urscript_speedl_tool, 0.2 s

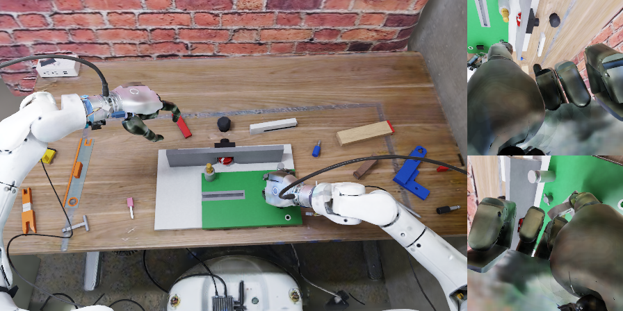R 141 1018 443, 11 96 25, 92 -1 -39, 15, tips 44 -148 236, 44 -172 237, 32 -140 150, 53 -143 142, 67 -149 120. L -171 813 527, 38 92 -6, 53 -17 83, 45, tips -9 140 240, -10 197 238, 4 149 142, 22 154 132, 41 162 118. Camera 1123, 0 88 48, 100 0 0

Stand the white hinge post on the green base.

speedl(in_tool([-0.034, -0.062, 0.010, 0.05, 0.02, -0.20]), a=5) # right
rq_move(255) # right
set_thumb([0.000, 0.000, 0.000]) # right
set_index([0.000, 0.000, 0.000]) # right
set_middle([0.000, 0.000, 0.000]) # right
set_ring([0.000, 0.000, 0.000]) # right
set_little([0.000, 0.000, 0.000]) # right
speedl(in_tool([0.000, 0.000, 0.000, 0.00, 0.00, 0.00]), a=5) # left
rq_move(135) # left
set_thumb([0.000, 0.000, 0.000]) # left
set_index([0.000, 0.000, 0.000]) # left
set_middle([0.000, 0.000, 0.000]) # left
set_ring([0.000, 0.000, 0.000]) # left
set_little([0.000, 0.000, 0.000]) # left
